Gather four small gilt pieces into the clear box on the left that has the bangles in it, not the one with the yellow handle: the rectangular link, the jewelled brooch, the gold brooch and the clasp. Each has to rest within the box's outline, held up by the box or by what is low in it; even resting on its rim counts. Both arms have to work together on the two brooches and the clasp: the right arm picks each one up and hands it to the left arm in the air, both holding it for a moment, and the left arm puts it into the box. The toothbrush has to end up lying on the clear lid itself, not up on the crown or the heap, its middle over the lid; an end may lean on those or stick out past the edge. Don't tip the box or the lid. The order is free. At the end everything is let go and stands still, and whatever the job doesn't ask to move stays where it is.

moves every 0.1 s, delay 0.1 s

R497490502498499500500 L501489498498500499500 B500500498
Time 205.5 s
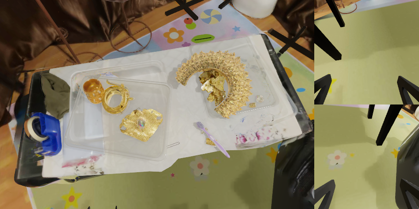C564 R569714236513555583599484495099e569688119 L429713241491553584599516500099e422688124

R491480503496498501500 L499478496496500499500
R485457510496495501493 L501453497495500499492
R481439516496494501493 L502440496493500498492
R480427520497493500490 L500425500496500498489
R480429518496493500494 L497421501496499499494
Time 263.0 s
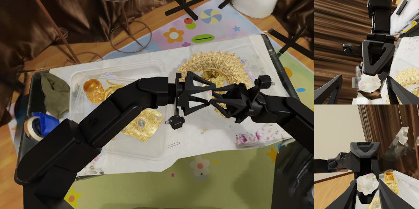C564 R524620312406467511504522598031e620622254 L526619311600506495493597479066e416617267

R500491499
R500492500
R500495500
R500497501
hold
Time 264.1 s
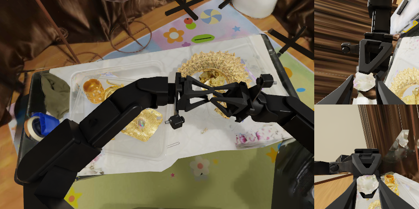C564 R524618312407465511504521598031e620622254 L526618311600506495493598479032e416618267

R500503500 L500500500500500500486
R500503500
R500502500
R500502500
R500502500
R501502500
R501502500
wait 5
R500501500500500500515
R500501500500500500515
R500500500500500500513
R501494501
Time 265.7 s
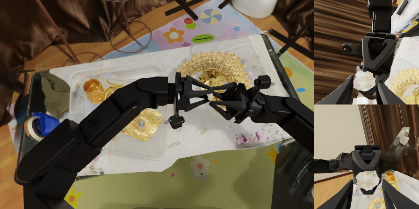C564 R524620311406467510503521598044e620622255 L526619311600506495494597479032e416618267

R501495502
R501496501
R501496501
R509502500501501498500 L489502499500499502490
R516509499501501495500 L478503499500497503490
R516513499503500491500 L467509499499496508490
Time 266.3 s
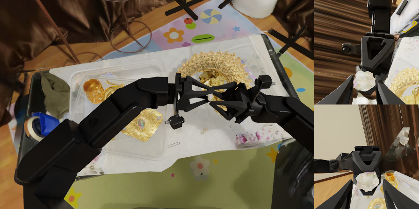C564 R525620311406468510503521598045e620621254 L525619311600506496493597479032e415617266

R510516499505498488500 L460515499497496513490
R502511500505497489500 L468512497497497511490
R503511504505498488500 L470510496498498511490
R502514503506497487500 L468516495497498514490
R502512503505497489500 L468515497497497513490
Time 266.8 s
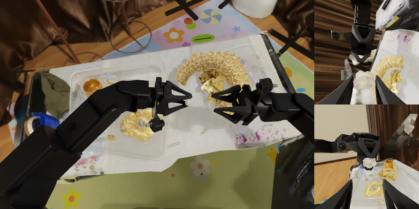C564 R528626309401486503501512599045e622617254 L510626311597525500476593473032e405612260

R501512504505497489500 L468513497498497512490
R499514502506496487500 L467516495497497513490
R497511502505497489500 L469514496497497512490
R497511501505496489496 L467513497497497512490
R498513500506495488500 L466515496496498513490
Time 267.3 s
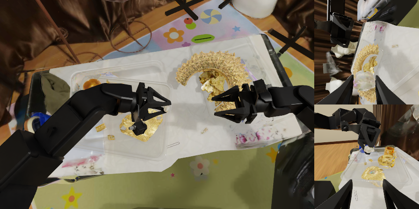C564 R529633308400507496497504600045e621613256 L495634310589545502458584466032e399605255

R497511502505497489500 L468514496497497512490
R498510502505497489500 L468514497497496512490
R498513500506495488500e492496506 L466515496497497514490
R497511500505496490500e492497506 L469513496497498512490
R496509502505496491500 L468513496497497512490e493494491
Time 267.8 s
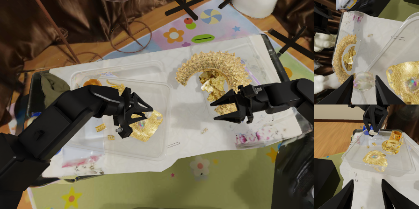C564 R529640308405529490489497599042e619610258 L481641309577564502442571460032e395600251

R498511501506495488500 L465516496496497514490e494494492
R497508502505496489500 L470513495496497510490
R497510500505496489500 L468513496496497511490
R499514500506496487500 L463516497496496514490
R497512499505496489500 L467513497497496512490
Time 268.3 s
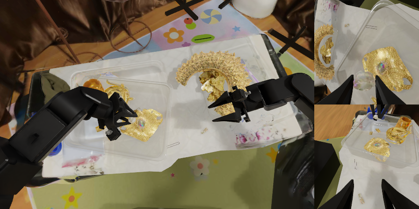C564 R529646308413548488481491598042e616607260 L466649307561579500430555455032e393597249

R496510498506495489500 L467513497497496511490
R497512497506494488500 L463516496496496513490
R496510496505494489500 L465514497496496512490
R495510496505494489495 L465514497496496512490
R496512495506494488495 L463515497496496513490
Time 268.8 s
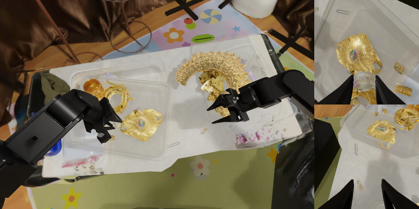C564 R530652308425565488474488596041e613603263 L452657306543590498422536450032e392593248

R496510495505494489500 L465514497496495512490
R495510494505493489500 L464514497496495512490
R496512497507494487500 L462514497496496513490
R495510495505494489500 L467513496496496511490
R496512495506493487500e484486507 L472510497497496509490
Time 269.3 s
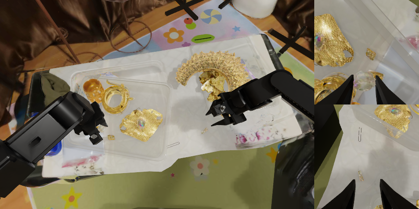C564 R530659308442580489464486592036e608600266 L437664305522597494418515445032e393591248

R497516497508493484500e481484509 L474509498498497509490
R496516495508492483500 L482505499498497505490
R496517493508491483500 L491501499499498502490
R497518494508492483500 L495498500
R497515494507492484500 L496498500
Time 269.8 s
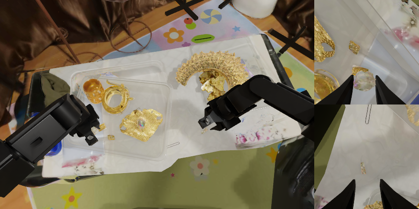C564 R531667307468595495451488586036e601595269 L429668305514599492419507442032e393590249

R496509495504494490500 L497499500
R496507497503495492500 L496499500
R499508499504496491500 L497499500
R498508498504496491500 L498499500
R497506497504496492500
